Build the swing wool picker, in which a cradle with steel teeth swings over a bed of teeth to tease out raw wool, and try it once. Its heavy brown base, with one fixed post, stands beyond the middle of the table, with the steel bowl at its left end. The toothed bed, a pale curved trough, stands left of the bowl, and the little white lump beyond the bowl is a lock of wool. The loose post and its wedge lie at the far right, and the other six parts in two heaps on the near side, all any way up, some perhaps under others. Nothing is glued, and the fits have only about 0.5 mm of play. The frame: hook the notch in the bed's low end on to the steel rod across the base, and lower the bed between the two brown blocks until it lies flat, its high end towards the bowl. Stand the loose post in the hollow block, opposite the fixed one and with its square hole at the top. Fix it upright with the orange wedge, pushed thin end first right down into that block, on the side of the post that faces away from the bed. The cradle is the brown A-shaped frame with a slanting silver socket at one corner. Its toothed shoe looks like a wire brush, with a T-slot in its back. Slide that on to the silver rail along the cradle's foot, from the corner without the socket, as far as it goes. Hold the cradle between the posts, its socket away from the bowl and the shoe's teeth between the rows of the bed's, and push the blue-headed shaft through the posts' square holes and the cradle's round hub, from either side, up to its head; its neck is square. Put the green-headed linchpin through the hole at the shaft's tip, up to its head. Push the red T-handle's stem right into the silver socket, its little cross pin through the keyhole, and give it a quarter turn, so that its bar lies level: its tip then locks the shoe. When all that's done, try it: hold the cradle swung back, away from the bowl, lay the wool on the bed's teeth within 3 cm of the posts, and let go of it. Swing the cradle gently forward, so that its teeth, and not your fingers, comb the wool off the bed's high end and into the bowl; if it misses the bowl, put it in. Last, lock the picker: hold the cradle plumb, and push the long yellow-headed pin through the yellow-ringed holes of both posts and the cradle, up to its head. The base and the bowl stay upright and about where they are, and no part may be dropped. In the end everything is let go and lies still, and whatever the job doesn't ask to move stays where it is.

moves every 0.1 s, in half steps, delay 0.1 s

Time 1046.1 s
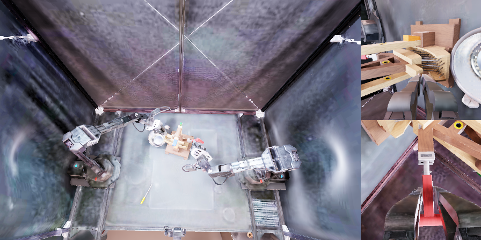C565 R526743329470548582433428518012 L485757343576562480441578519000

R486512501
R486512501
R486514499
R486514499
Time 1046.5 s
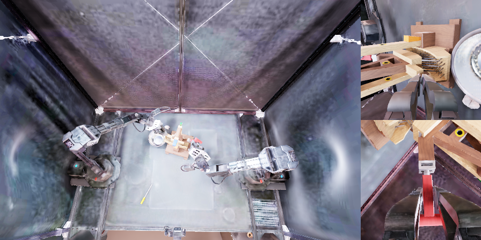C565 R524745330470548582433428518012 L485757342576562480441578519000

R490510499
R492506496
R494502494
R496504496
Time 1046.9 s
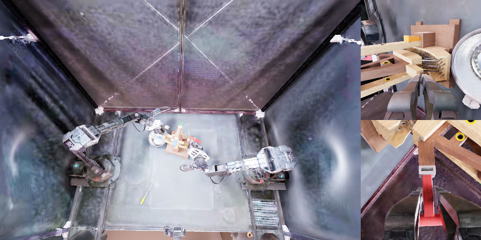C565 R523746330470548582433428518012 L485757342576562480441578519000

R496502496
R496502496
R496502496
R496502496
R496502496
R494502496
R496502496
R498502498
R498500498498500500514
R498502498498500500512
R496500496498500500509
L496500504
R498494498 L496500506
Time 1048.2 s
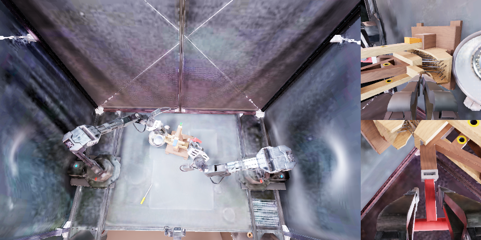C565 R523747330471549582432429519023 L486757342575562479441578520000

R496494498 L496500506
R503484482498500504500 L496500506
R508474468496500504500 L498500504
R508462456487500511500 L498500504
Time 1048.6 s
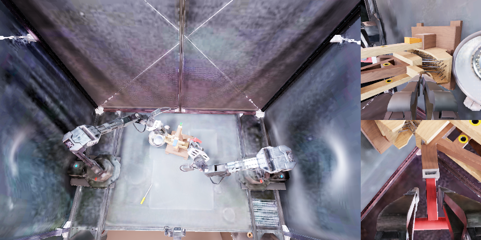C565 R524746329472550582433429520023 L486757342575562479441578520000

R503458450479498517500
R500456460471500522500 L498500504
R498456464465502526500
R498458468463502528500
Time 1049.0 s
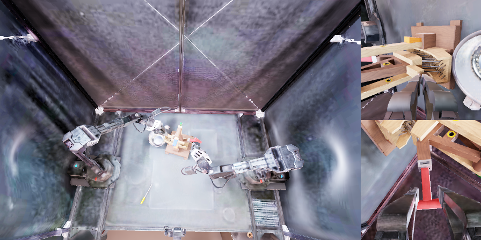C565 R525739321466560572442426534023 L486757342575562480441578519000

R499460472461502528500
R499464478461504526511
R499468482461506526511
R499470484461506526507
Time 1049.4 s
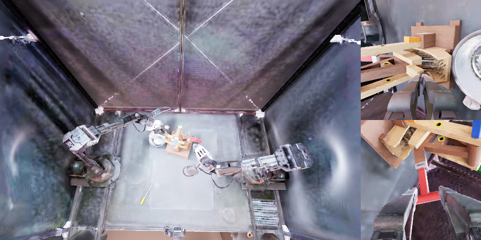C565 R526735318459568560453427550033 L485757342575562480441578519000

R499472486461506524500
R499476490461508524500
R502482492461510524500
R502482494461512524500
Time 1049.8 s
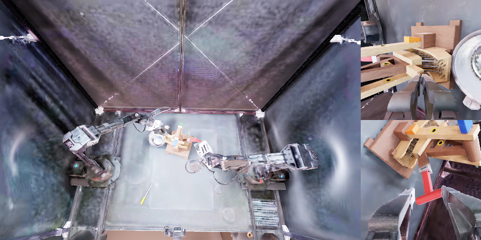C565 R526732316452575546465435568034 L485757342575562480441578519000

R502486496461512524500
R504488500463512524500
R504494502463514524500
R508498502463516522500
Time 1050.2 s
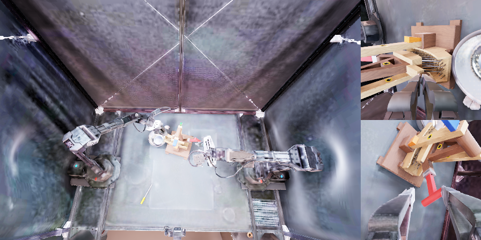C565 R527729316444576534480448583034 L486757342575562480441578519000

R508502504463516522500
R508506508465518522500
R509510514465520522500
R509514518465522520500
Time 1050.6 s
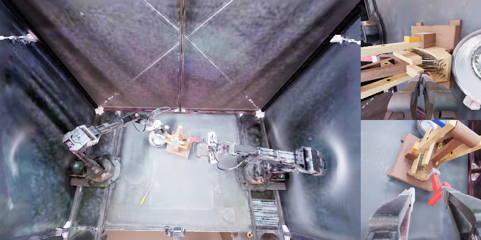C565 R529729318437574525495465593034 L486757342575562480441578519000

R511518521465524520500
R509522528467526520500
R509526528471526518500
R507522520479518511500
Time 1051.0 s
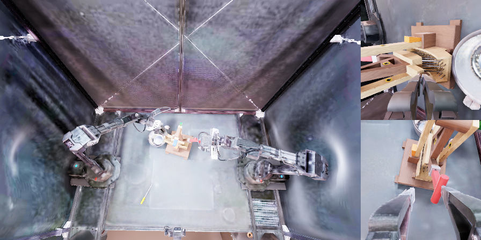C565 R531732323432571521514485598034 L486757342575562480441578519000

R505520516484514507500
R503518514486514507500
R503520516486514505500
R503520516488512505500
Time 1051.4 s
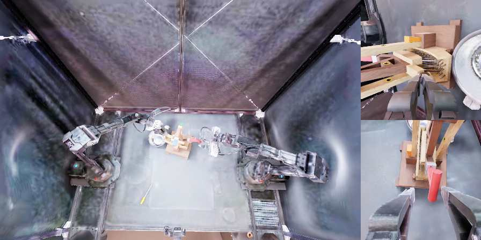C565 R532733325431569521521492597034 L486757342575562480441578519000

R503520512488510503500
R503520512490510503500
R505522514490510503500
R503520510492508502500
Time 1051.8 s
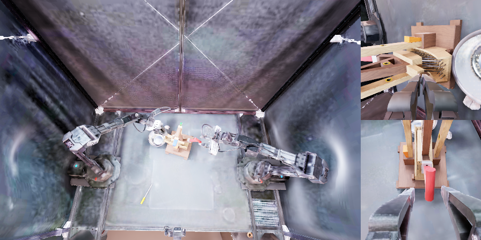C565 R532735327431569521527498596034 L486757342575562480441578519000

R502516508494506500500
R500512502
R500510502
R500510500
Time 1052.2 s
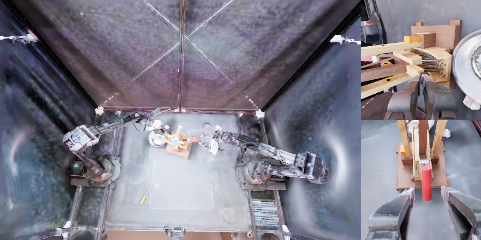C565 R533736328431569521529499596034 L486757342575562480441578519000

R500510500
R500510500
R500504502
hold
hold
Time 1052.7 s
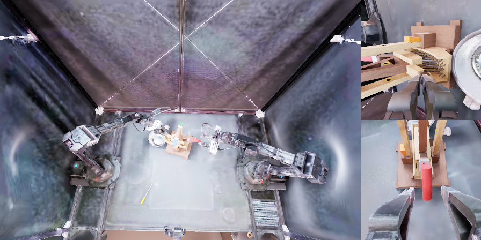C565 R533737328431569521529500596034 L486757342575562480441578519000

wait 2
R492506502502498500500
R488514503502496500500
R488512501
R488508501502496502500
